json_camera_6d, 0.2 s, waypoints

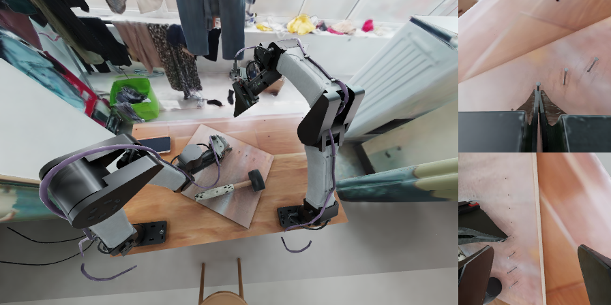R 44 -177 554, -73 39 56, 38 -45 81, 87. L 2 -14 575, 80 -45 41, 57 78 -26, 1. Camera 565, 5 -39 -92
{"right": {"position": [0.044, -0.177, 0.554], "rotation": [-0.569, -0.803, -0.178, 0.381, -0.449, 0.808], "gripper": 0.087}, "left": {"position": [0.002, -0.014, 0.575], "rotation": [0.196, -0.443, -0.875, 0.572, 0.776, -0.265], "gripper": 0.001}}

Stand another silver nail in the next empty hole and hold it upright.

{"right": {"position": [0.044, -0.177, 0.554], "rotation": [-0.569, -0.802, -0.182, 0.381, -0.453, 0.806], "gripper": 0.087}, "left": {"position": [0.011, -0.020, 0.571], "rotation": [0.162, -0.395, -0.904, 0.551, 0.796, -0.249], "gripper": 0.000}}
